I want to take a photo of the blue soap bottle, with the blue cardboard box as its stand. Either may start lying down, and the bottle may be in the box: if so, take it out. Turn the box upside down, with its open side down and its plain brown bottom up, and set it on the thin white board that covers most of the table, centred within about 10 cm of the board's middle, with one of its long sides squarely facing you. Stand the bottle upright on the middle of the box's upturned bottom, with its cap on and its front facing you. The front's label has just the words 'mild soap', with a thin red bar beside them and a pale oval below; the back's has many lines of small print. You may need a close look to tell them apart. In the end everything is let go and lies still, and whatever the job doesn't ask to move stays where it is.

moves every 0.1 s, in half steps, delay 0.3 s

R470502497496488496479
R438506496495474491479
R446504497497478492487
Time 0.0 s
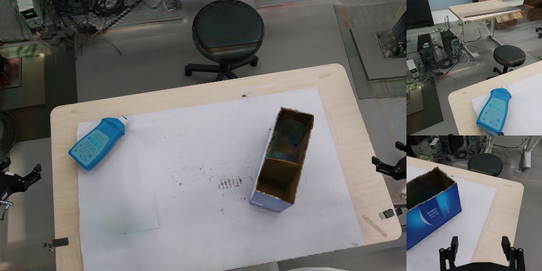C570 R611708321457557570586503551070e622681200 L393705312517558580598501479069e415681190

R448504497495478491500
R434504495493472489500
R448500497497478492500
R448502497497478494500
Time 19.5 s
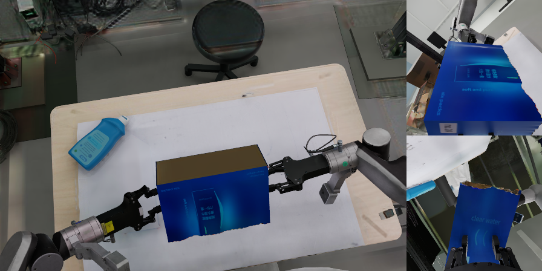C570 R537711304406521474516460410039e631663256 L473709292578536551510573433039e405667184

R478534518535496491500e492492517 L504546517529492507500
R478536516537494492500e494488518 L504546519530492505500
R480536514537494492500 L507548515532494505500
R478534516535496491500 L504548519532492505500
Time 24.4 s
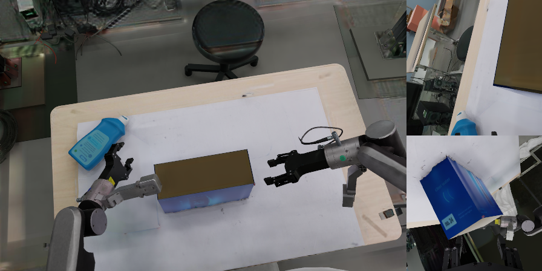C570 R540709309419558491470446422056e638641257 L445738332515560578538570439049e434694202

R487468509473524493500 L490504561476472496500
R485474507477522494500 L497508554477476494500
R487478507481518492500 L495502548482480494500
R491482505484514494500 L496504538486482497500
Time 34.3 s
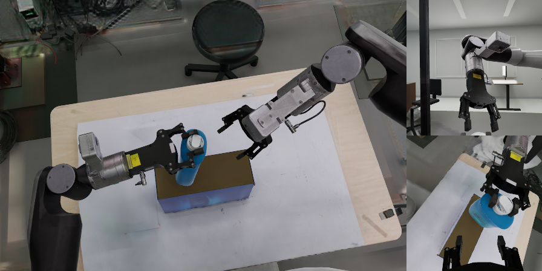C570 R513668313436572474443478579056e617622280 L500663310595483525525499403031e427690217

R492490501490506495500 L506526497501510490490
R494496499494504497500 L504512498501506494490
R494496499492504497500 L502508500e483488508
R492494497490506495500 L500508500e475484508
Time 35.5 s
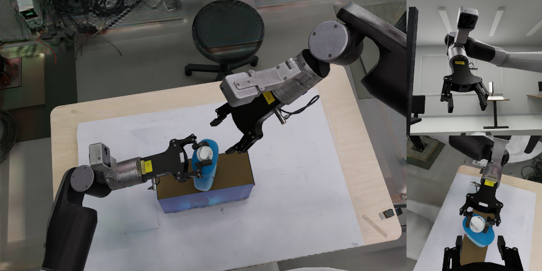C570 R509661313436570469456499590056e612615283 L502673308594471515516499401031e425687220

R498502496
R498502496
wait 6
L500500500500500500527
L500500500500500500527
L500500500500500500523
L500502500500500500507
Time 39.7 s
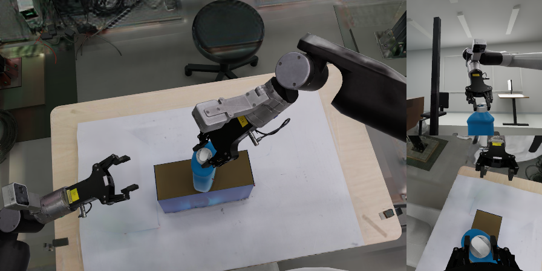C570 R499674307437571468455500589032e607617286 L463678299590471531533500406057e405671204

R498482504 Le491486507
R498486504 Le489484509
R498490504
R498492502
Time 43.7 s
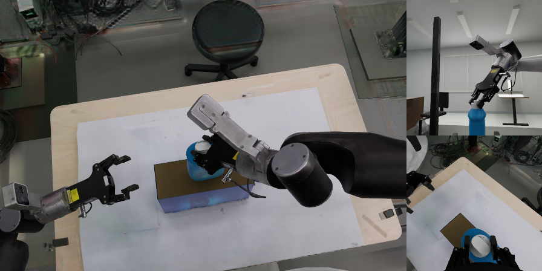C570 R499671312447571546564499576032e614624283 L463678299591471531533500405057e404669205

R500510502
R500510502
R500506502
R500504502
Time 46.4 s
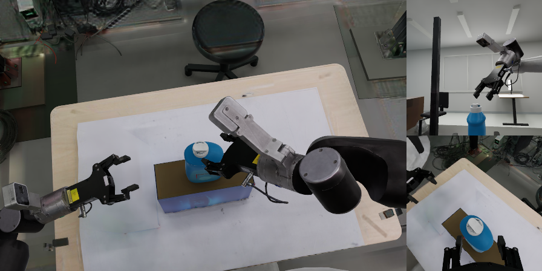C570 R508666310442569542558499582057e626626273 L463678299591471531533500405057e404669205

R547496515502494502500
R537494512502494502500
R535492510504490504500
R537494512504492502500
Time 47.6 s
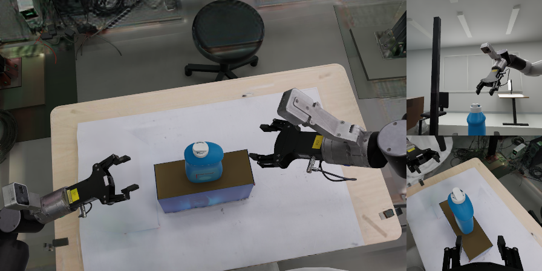C570 R528665312429565529537499593057e642630252 L463678299591471531533500405057e404669205

R508494505
R504494504
R502494504
R502494504
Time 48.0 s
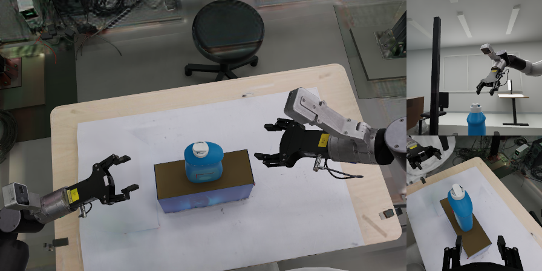C570 R530665313429565528536499593057e642630251 L463678299591471531533500405057e404669205

R500494504
R500494502
R500494502
R500494502
R500494502
R500494502
R500494502
R500496502
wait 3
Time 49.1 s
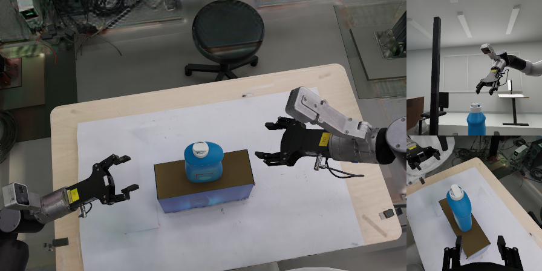C570 R530665313429564528536499593057e642630251 L463678299591471531533500405057e404669205

hold
hold
hold
hold
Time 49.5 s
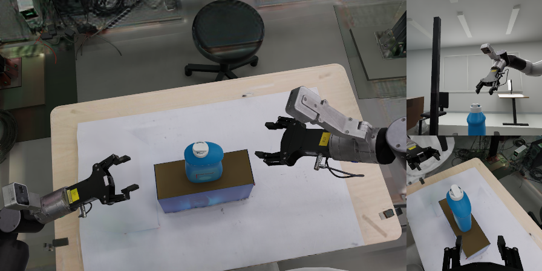C570 R530665313429564528536498593057e642630251 L463678299591471531533500405057e404669205

hold
hold
hold
hold
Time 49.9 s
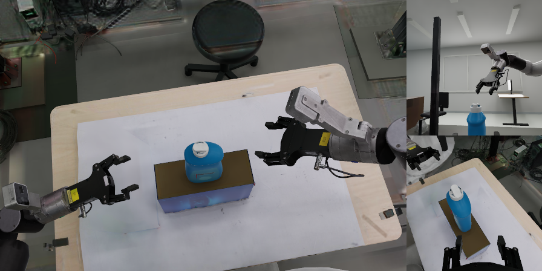C570 R530665313429564528536498593057e642630251 L463678299591471531533500405057e404669205

hold
hold
hold
hold
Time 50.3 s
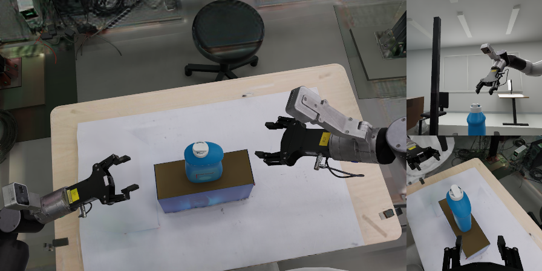C570 R530665313429564528536498593057e642630251 L463678299591471531533500405057e404669205

done
